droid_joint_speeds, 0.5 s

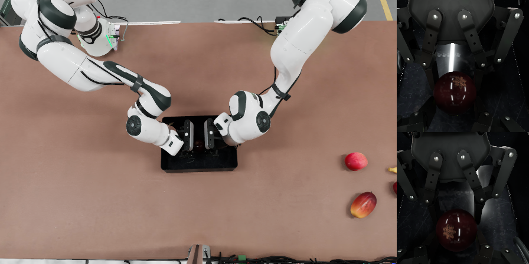R joints 1 59 42 -94 -8 158 -61, 557 -5 42, -2 57 -82, 100 2 -1, 57. L joints -25 46 -15 -98 -43 156 92, 556 29 41, 1 -56 -83, -100 -3 1, 57. Camera 846 30 1064, -33 -2 -94, -1 100 -2

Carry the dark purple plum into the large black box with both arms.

[0.01, -0.01, -0.01, 0.00, 0.01, -0.02, 0.00, 0.80, -0.01, 0.00, 0.01, 0.00, -0.01, 0.00, 0.01, 0.80]
